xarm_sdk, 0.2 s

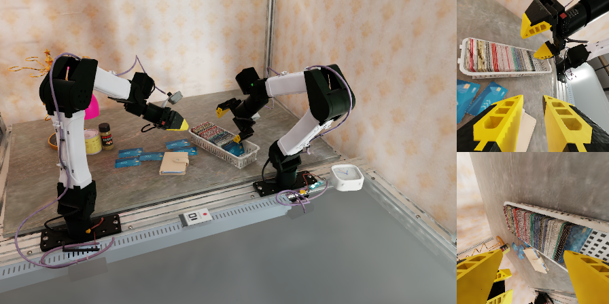R 244 -203 103, 52 38 -76, -69 -33 -64, 90. L 241 -43 134, -20 -84 -51, -87 -9 49, 29. Camera -795 183 694, 79 -29 -53, -35 -94 0
right.set_servo_cartesian([244.0, -203.0, 102.5, -139.9, 5.3, -60.2])
right.set_gripper_position(822)
left.set_servo_cartesian([240.8, -43.5, 133.5, 136.2, -45.1, -49.8])
left.set_gripper_position(264)

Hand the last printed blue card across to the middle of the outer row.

right.set_servo_cartesian([243.9, -203.0, 102.5, -139.9, 5.3, -60.2])
left.set_servo_cartesian([240.8, -84.1, 151.5, 137.6, -52.1, -36.2])
left.set_gripper_position(234)
